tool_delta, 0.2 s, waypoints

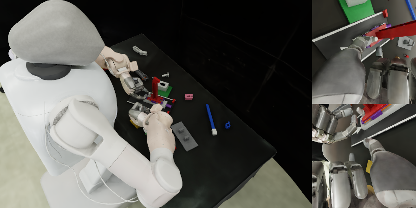R -91 873 652, -2 29 96, 100 5 0, 41, tips -49 -72 200, -45 -121 199, -22 -78 97, -3 -80 91, 16 -85 80. L -62 876 753, 85 52 5, 6 -1 -100, 22, tips -42 81 194, -41 111 194, -25 78 97, -3 80 93, 15 86 83. Camera 950, -1 79 61, 100 1 0

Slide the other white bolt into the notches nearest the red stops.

R501500499500500500502t501499500i500500500 L521481499501506528502t500501500i500499500
